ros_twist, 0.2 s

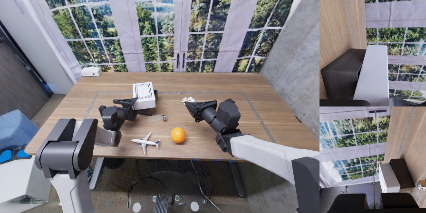R 454 -70 204, 90 41 -12, -11 -3 -99, 0. L 536 175 112, 97 -20 -11, 11 -1 99, 74. Camera 17 32 637, 69 2 -72, 2 -100 -1

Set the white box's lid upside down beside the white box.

right_twist: {linear: {x: -0.003, y: 0.000, z: 0.004}, angular: {x: 0.00, y: 0.00, z: 0.00}}
right_gripper: {position: 0.000}
left_twist: {linear: {x: 0.000, y: -0.002, z: 0.000}, angular: {x: 0.00, y: 0.00, z: 0.00}}
left_gripper: {position: 0.074}
